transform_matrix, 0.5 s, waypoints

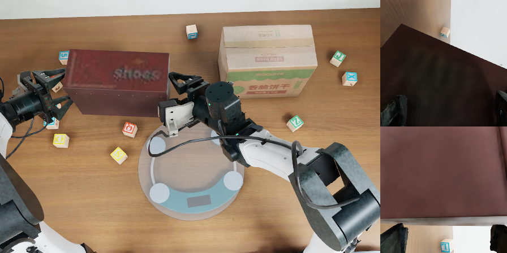R 420 58 146, 67 66 -34, 49 -4 87, 67. L 438 315 156, 62 -70 -36, 47 -3 88, 68. Camera 34 30 895, 36 -1 -93, -4 -100 0
right matrix: -0.563 0.489 0.666 0.420 0.748 -0.042 0.663 0.058 0.352 0.871 -0.342 0.146; gripper: 0.067
left matrix: 0.623 0.472 0.624 0.438 0.718 -0.029 -0.695 0.315 -0.310 0.881 -0.357 0.156; gripper: 0.068

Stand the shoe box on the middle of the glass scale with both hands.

right matrix: -0.707 0.442 0.552 0.288 0.610 -0.012 0.792 0.013 0.357 0.897 -0.261 0.176; gripper: 0.068
left matrix: 0.742 0.402 0.537 0.314 0.582 0.012 -0.813 0.209 -0.333 0.916 -0.225 0.186
